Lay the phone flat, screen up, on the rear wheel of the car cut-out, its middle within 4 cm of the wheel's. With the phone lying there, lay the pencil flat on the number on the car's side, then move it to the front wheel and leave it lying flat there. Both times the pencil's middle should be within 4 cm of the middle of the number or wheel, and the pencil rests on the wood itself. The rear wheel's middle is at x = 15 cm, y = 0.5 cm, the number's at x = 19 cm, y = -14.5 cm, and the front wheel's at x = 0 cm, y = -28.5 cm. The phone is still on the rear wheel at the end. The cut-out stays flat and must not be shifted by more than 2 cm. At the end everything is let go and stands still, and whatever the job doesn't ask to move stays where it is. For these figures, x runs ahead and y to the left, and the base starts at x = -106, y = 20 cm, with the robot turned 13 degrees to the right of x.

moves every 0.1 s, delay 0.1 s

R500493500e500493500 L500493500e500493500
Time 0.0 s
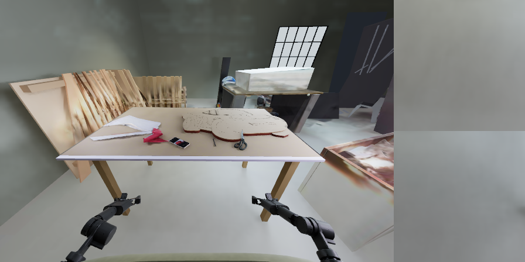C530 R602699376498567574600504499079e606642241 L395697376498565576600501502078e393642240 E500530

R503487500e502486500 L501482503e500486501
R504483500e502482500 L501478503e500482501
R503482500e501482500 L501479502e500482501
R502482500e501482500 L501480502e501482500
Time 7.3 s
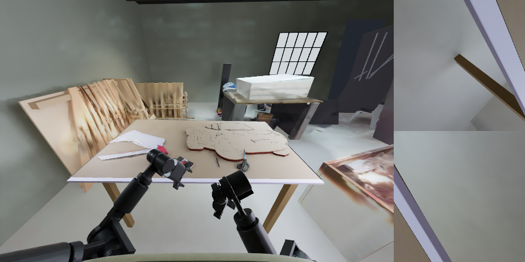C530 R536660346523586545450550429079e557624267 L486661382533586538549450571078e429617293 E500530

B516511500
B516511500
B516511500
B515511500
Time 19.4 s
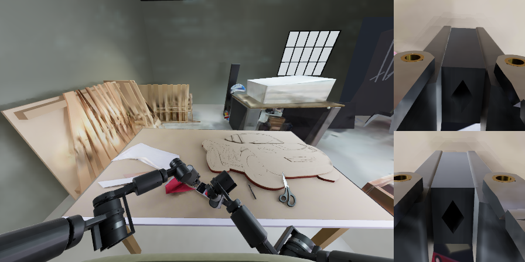C530 R538685362527587541449549429000e562623276 L503684393531587537552451570000e430598307 E500530

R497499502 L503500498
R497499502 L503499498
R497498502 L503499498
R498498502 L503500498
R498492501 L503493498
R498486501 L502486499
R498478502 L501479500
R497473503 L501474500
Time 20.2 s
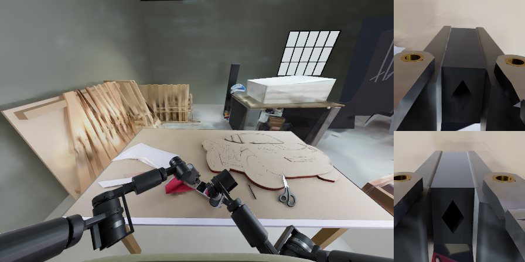C530 R538682361527587541449549429000e562622277 L503681393531587537552452570000e429598308 E500530

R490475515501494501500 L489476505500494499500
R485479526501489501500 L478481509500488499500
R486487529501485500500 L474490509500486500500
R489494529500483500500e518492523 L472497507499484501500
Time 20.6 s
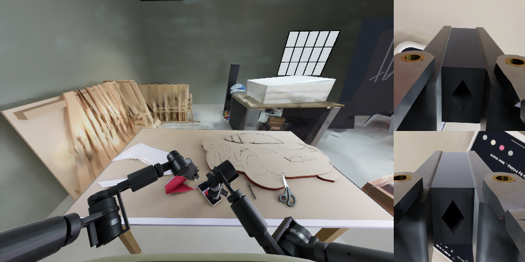C530 R532672369520587546457550425000e562619282 L499671395529587540542451576000e425598309 E500530

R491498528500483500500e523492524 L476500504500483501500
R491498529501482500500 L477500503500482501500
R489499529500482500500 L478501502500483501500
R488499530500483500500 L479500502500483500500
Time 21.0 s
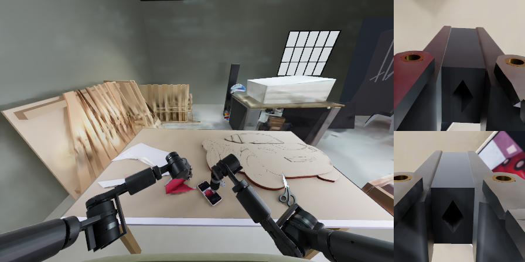C530 R527671381507587550479550416000e568615290 L488671397517587546521452585000e424601308 E500530

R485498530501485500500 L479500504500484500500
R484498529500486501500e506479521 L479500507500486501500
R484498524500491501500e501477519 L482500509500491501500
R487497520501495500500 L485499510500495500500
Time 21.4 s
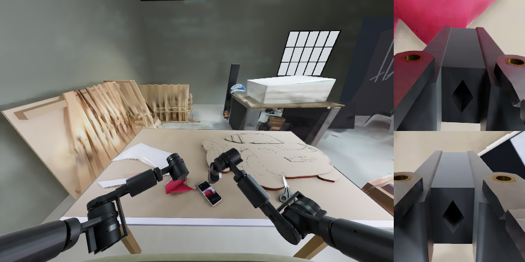C530 R521671393496587550497550413000e570609297 L479672398506588548502452588000e424602307 E500530

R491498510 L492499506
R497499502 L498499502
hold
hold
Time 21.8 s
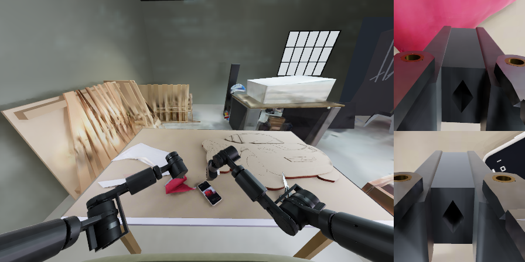C530 R518671396494586550501550414000e569605300 L477672400504588548499452588000e424601308 E500530

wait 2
R496491494500497500500 L496490487500497500500
R493483487499494501500 L493481475501494500500
R488483479499491501514 L489483464501493500514
R487486475500490501514 L487486457500492499514
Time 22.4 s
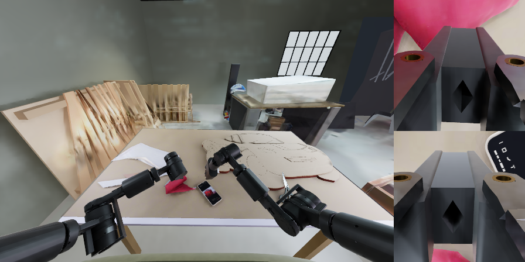C530 R516665393490586550505551414000e571606300 L475666394502587549493451587000e422606305 E500530

R485492470499489501531 L485493451500491499530e504537469
R484496468499489501520e516511496 L485498448500490499521e512541460
R483499467499489501530e516511496 L486502446500489499530
R484501467499488501520 L485502447500490499520
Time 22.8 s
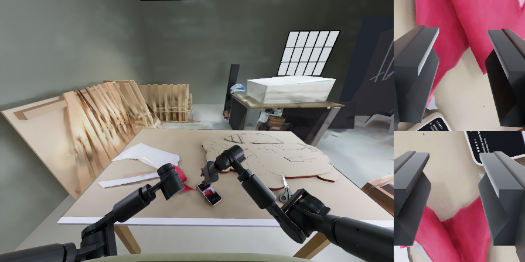C530 R509662381481586547519550416031e576611297 L469663373496587550480451585031e422620293 E500530

R483502467499488501529 L485503448500491499529e514529455
R483502468500489501519 L485503449500491500520e520527449
R485502470500490501526 L488503452500490499526
R487502473499491501517 L489502457501491499517
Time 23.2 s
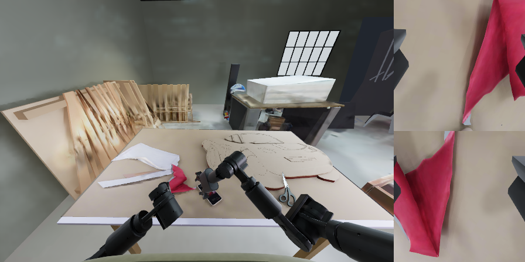C530 R502662367472586543532550420064e579616294 L463664352490586549468450581063e427631276 E500530

R492501485499495501511 L494501476500496499511e509509474
R498500496 L498500493e509503486
hold
hold
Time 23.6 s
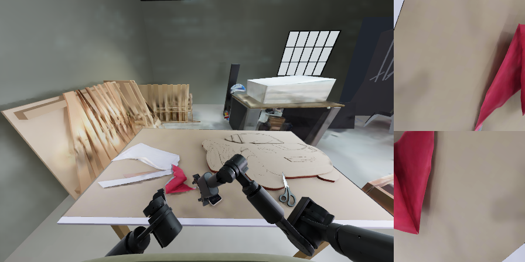C530 R499663362469586540536550421076e580618293 L460664343488586549464450579076e429634268 E500530

hold
B501495501
B502491503
B503486504
B504482505
B504481506
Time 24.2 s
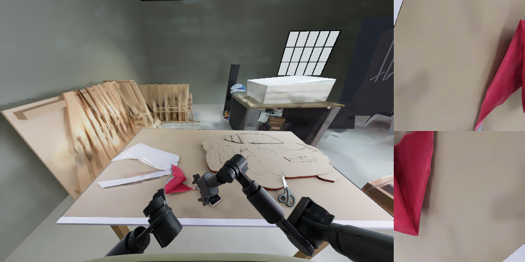C530 R499663362469586540536550421076e580618293 L460664343488586549464450579076e429634268 E500530

B505481506
B505481506
B505481506
B504481506
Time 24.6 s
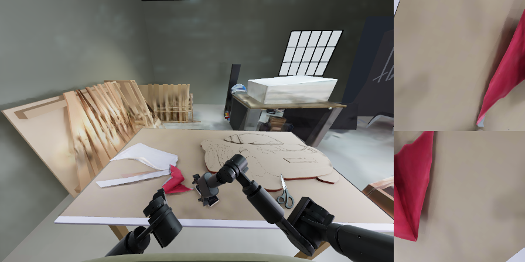C530 R499663362469586540536550421076e580618293 L460664343488586549464450579076e429634268 E500530

B504481506
B504481506
B504481506
B505481506
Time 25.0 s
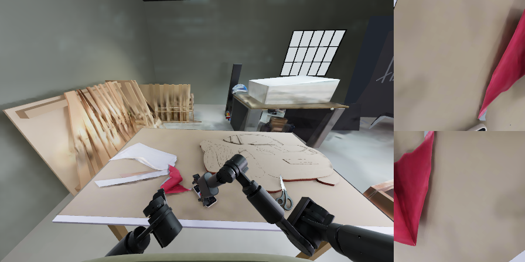C530 R499663362469586540536550421076e580618293 L460664343488586549464450579076e429634268 E500530

B505481506
B505481506
B504480506
B504480506
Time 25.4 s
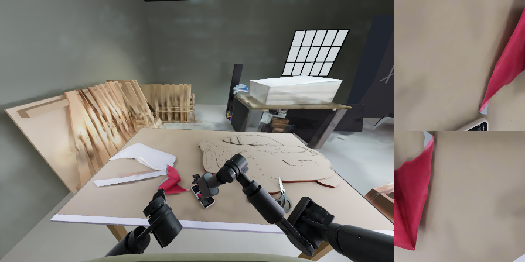C530 R499663362469586540536550421076e580618293 L460664343488586549464450579076e429634268 E500530

B504480506
B504481506
B504481506
B504481506
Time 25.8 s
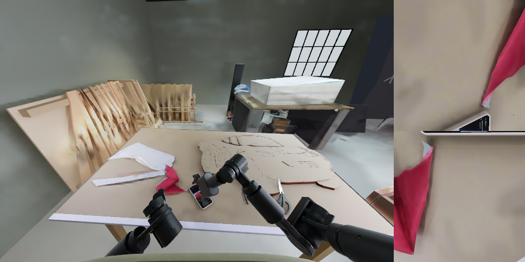C530 R499663362469586540536550421076e580618293 L460664343488586549464450579076e429634268 E500530

B504481506
B505481506
B505481506
B505481506
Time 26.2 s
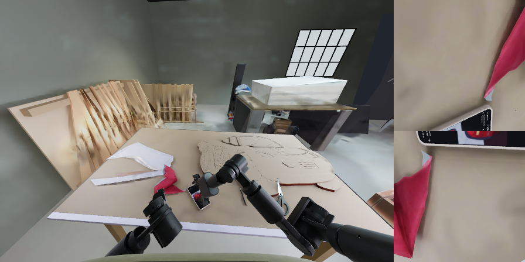C530 R499663362469586540536550421076e580618293 L460664343488586549464450579076e429634268 E500530

B504481506
B504481506
B504481506
B504481506
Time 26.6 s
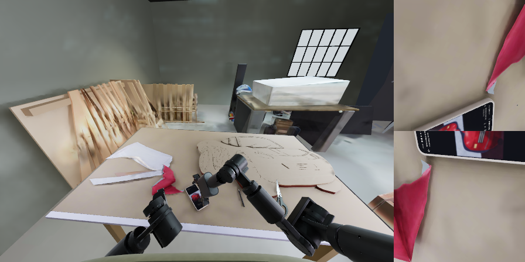C530 R499663362469586540536550421076e580618293 L460664343488586549464450579076e429634268 E500530

B504481506
B504481506
B504481506
B505481506
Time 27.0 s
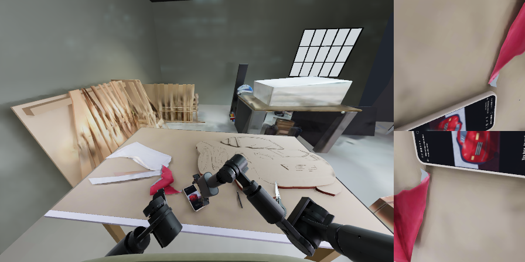C530 R499663362469586540536550421076e580618293 L460664343488586549464450579076e429634268 E500530

B505480506
B505480506
B504480506
B504481506
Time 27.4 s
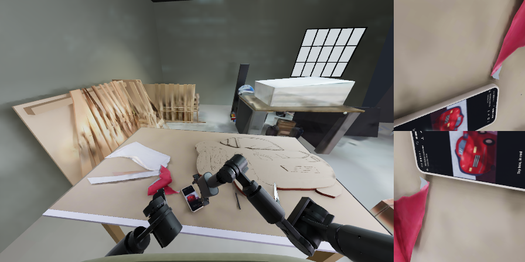C530 R499663362469586540536550421076e580618293 L460664343488586549463450579076e429634268 E500530

B504481506
B504481506
B504481506
B504481506
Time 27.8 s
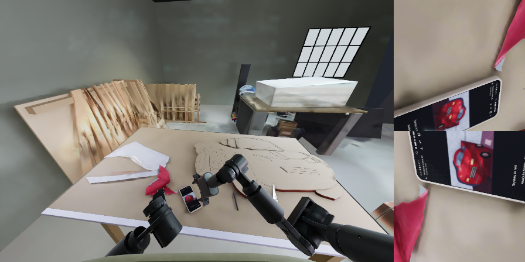C530 R499663362469586540536550421076e580618293 L460664343488586549463450579076e429634268 E500530

B504481506
B505481506
B505481506
B505481506
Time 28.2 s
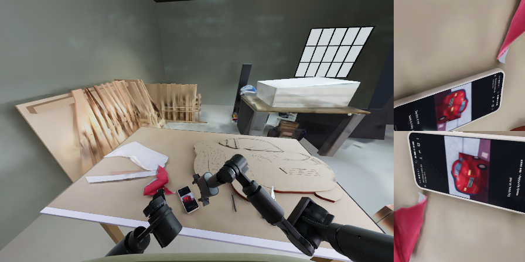C530 R499663362469586540536550421076e580618293 L460664343488586549463450579076e429634268 E500530

B504481506
B504481506
B504480506
B504480506
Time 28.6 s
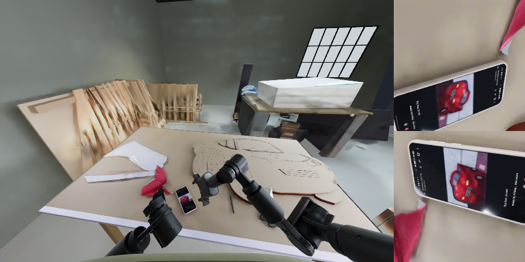C530 R499663362469586540536550421076e580618293 L460664343488586549463450579076e429634268 E500530

B504480506
B504481506
B504481506
B504481506
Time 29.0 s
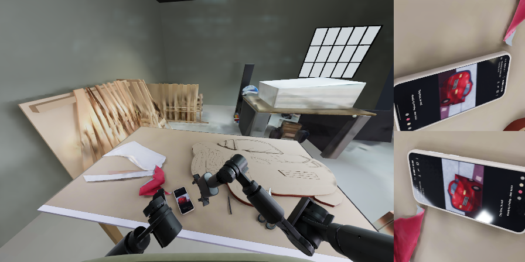C530 R499663362469586540536550421076e580618293 L460664343488586549463450579076e429634268 E500530

B504481506
B504481506
B504481506
B505481506
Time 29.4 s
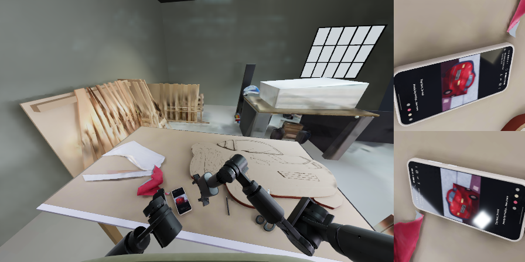C530 R499663362469586540536550421076e580618293 L460664343488586549463450579076e429634268 E500530

B504485504
B503490502
B501495501
hold
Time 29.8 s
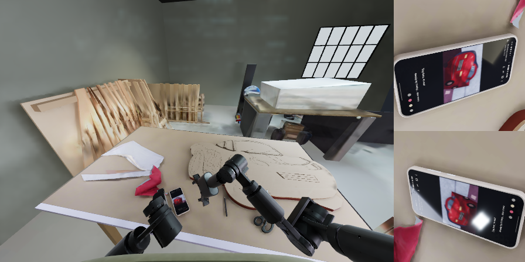C530 R499663362469586540536550421076e580618293 L460664343488586549463451579076e429634268 E500530

hold
hold
R494505504500500500460 L499505507500500500460
R487510509500501500460 L498510515500500501460
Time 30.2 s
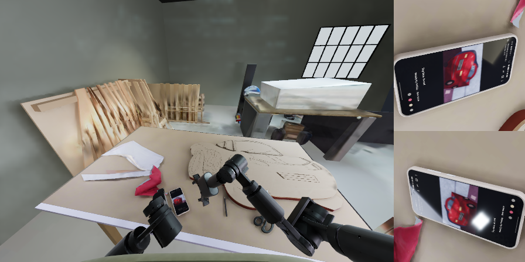C530 R499663362469586540536550421072e580617293 L461665344488587549463451579072e429634268 E500530

R482514513500501500460 L497513521500501500460e504500495
R479515515501500500460 L496515523500501500460e504500495
R479518515501501500472 L496518523500500500472
R480520514500501500486 L496519523500501500487
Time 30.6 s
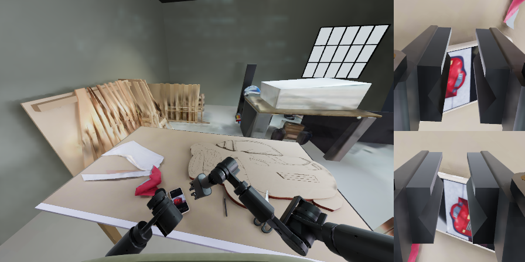C530 R492671367470586540536550421007e574615293 L459671352488586549464450579007e429634267 E500530

R486522509e490490504 L497520517
R491522505e496495502 L499521510
R497520502 L500519505
R498516500 L501516502
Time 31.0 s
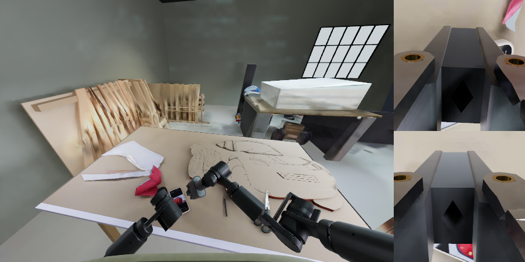C530 R487680371470586540535549420000e569612293 L458678359489586550465450579000e427635269 E500530

R499508500 L501508500
R500502499 L500502499
hold
hold
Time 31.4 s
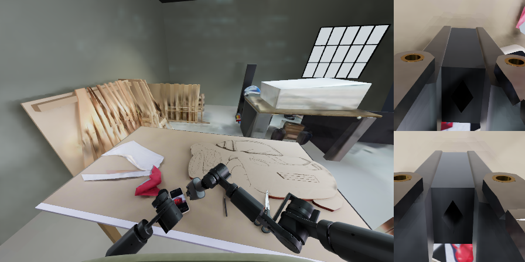C530 R487682371470586541535550421000e569613293 L459682359489586549465450579000e426635268 E500530

R500502500 L499501500
R500503500 L499503500
R500502500 L500502500
R500503500 L500502500
R500504500 L500503500
R500503500 L500504500
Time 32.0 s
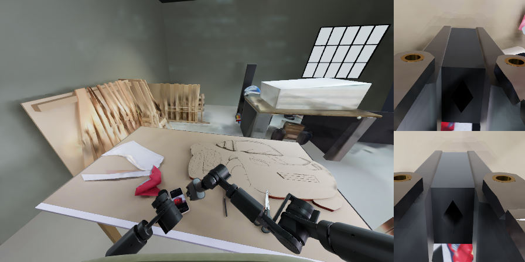C530 R487684371470586541535550421000e569613293 L459683359489586549465450579000e426635268 E500530

R500502500e504496505 L500503500
R500502500e505495506 L500503500
R500503500 L500502500e503501495
R501502501 L500502500e504501494
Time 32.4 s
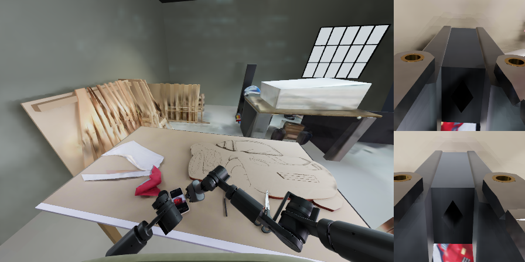C530 R486685370469586540535550421000e570612293 L458684359489586549465450579000e425636267 E500530

R500500500 L500500500
R500500500 L500500500
hold
R501499500
R501498499
hold
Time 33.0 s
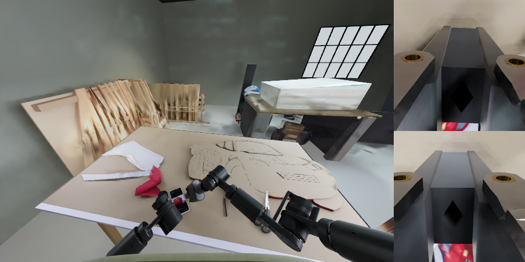C530 R486685370469586541535550421000e570612294 L458685359489586549465450579000e426636266 E500530

hold
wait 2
L500501500
hold
L500502500
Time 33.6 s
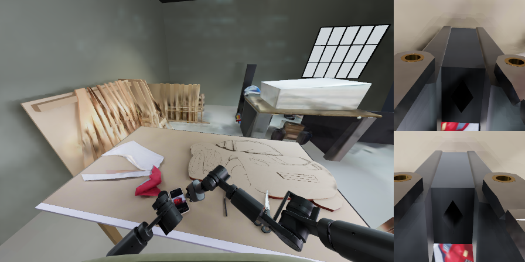C530 R486685370469586541535550421000e570612294 L458685359489586549465450579000e426636266 E500530

L500502500
L500500500
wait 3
R500499500 L500498500
R500497500 L500497500
R495497498 L504497502
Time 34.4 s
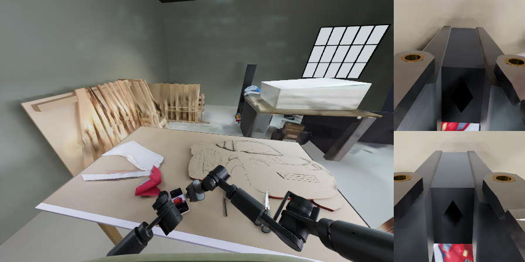C530 R486685370469586541535550421000e570612294 L459685359489586549465450579000e427636266 E500530

R491498496 L509498504
R491499496 L509499504
R493499497 L507499503
R494498498e498494504 L506499503
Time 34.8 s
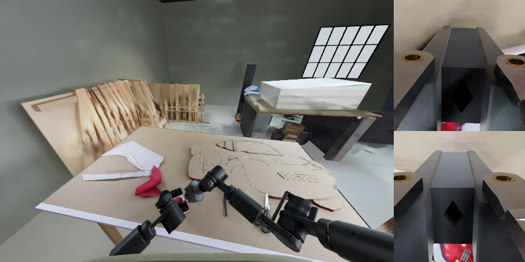C530 R484685369470586541535550421000e568611293 L460685360488586549465450579000e428635267 E500530

R492498497e499493505 L507499503
R495498498 L505499502
R497498499 L504499501
R497499498 L504499501
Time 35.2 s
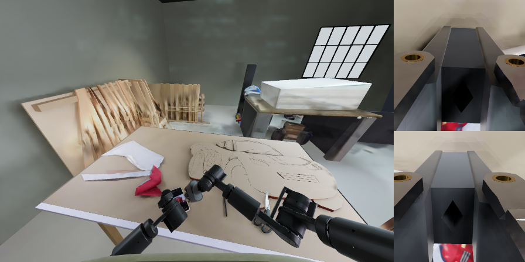C530 R484685370472587541536550421000e568609295 L461685360486586548465450579000e429634268 E500530

R496498498 L503499501
R496498499 L503499501
R497498499 L503499501
R497498499 L503499501
R496498498 L504499501
R496496498 L504496500
R497494499 L504493500
R496493499 L504491500
R496492499 L504491500
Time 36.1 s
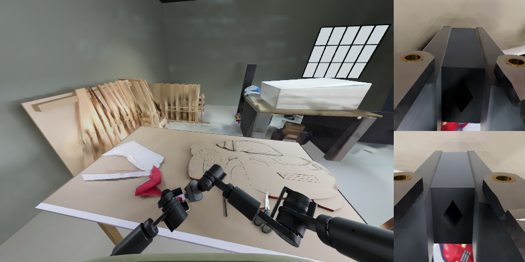C530 R484684369472587541536549421000e568609295 L461684360486587548465451579000e430634269 E500530

R497495499 L504494501
R496497499 L504497501
R496498498 L504498501
R497498498 L503498501
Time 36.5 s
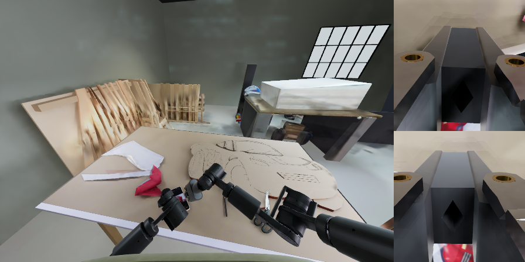C530 R484683370472587541536549421000e568609295 L461683360486587548465450579000e430633269 E500530

R496498499 L503499501
R496498499 L504499501
R497498499 L504498501
R497498499 L503498501
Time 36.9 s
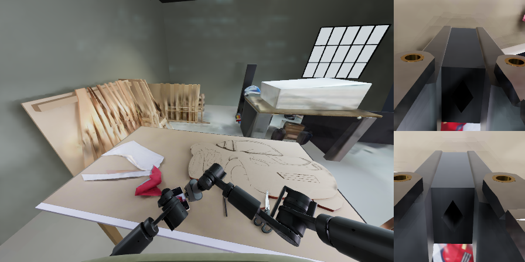C530 R484683370472587541536549421000e568609296 L461683360486587548465451580000e430633269 E500530

R496498499 L503499501
R496491498 L503491501
R497484498 L503484501
R499478502 L506478506
R502474506 L509475509501501499500
R510481515500504501500 L516480520501505499500
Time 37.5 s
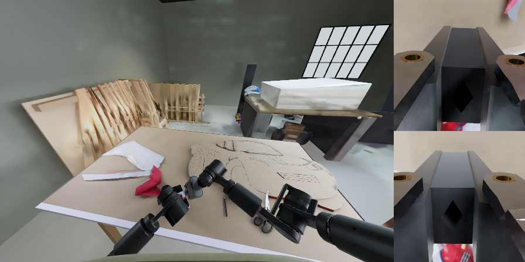C530 R485676370472587541537549421000e569608297 L461676361486587548465451580000e432631272 E500530

R516489522500508501500 L521488530500508499500
R518494523500510501500 L523493534500510499500
R518497522500512501500 L522496534501512499500
R518498522499513501500e499488508 L522497534501513499500
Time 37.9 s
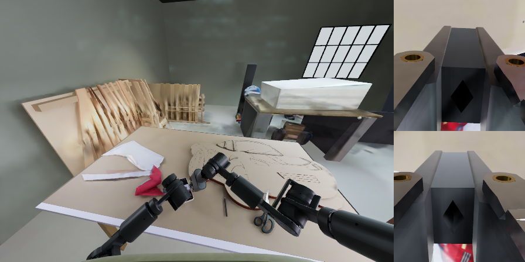C530 R493673379477587545526550417000e570604300 L468673372492587549475451584000e431625283 E500530

R517498521500513501500e498486508 L523497534501514499500e487480531
R517497522500512501500 L523497533501513499500e486476533
R517497522500511501500 L522497533501512499500
R515497522500509501500 L522496532500510499500
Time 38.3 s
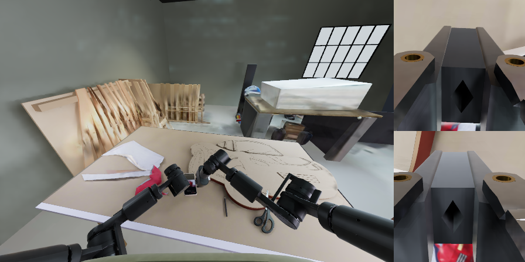C530 R502674387486587547510548413000e569600302 L476673386502587550492451587000e428616294 E500530

R514498522500507500500 L522497529500508499500
R512497520500505501500 L519496524501505498500e501469523
R509497517 L517497519e501470520
R503498510 L510497511
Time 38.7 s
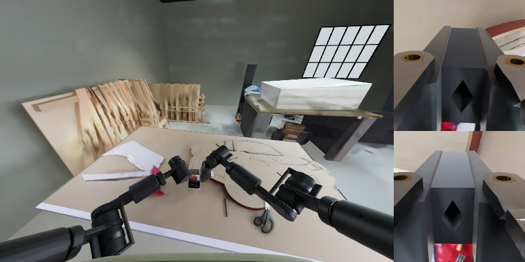C530 R509674396491587548502548412000e567595305 L483673397507587549500451587000e429606303 E500530

R498498503 L505497503
R497498500 L504498500
R497498500 L504498500
R497498500 L503498500
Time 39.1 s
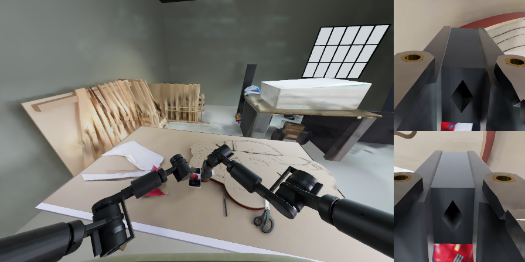C530 R510674397491587548502548412000e567594305 L484672399507586550500450587000e430602305 E500530

R497498500 L503499500
R496498500 L504499499
R497498500 L504499499
R497498500 L503499500
R497498500 L504498500
R496498500 L504498500
R496499500 L503499500 B505498500
R497499500 L503499500 B510498500
R497498500 L503498500 B515498500
